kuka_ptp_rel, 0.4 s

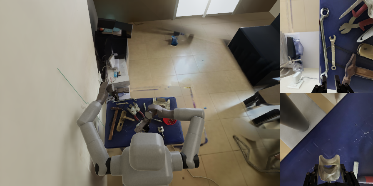R joints 86 29 -109 -100 22 17 60, 292 -6 83, -24 24 -94, 72 70 0, 47. L joints -92 27 111 -52 -30 20 -62, 604 207 126, 15 -16 -97, -99 -7 -15, 18. Camera -83 26 1348, 51 -2 -86, -6 -100 -2

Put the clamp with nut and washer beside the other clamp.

R: PTP_REL {A1 3.68, A2 8.82, A3 -4.91, A4 -3.41, A5 -9.36, A6 -26.36, A7 7.75}
R: GRIP(2.0)
L: GRIP(17.3)
